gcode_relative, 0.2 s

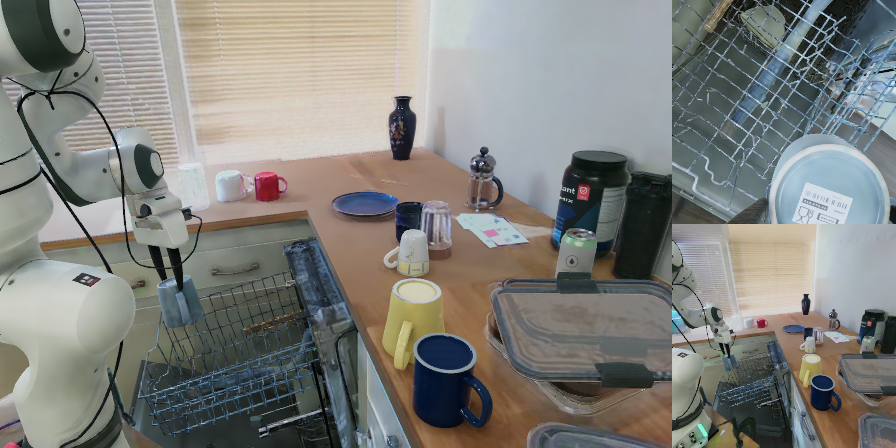R 343 200 -7, -5 -22 -97, -21 -95 23, 76. Camera -222 -585 494, 79 49 -38, 52 -86 -3

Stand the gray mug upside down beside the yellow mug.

G91 G1 X2.6 Y-41.3 Z34.1 A1.4 B-0.8 C-5.6 S35.0
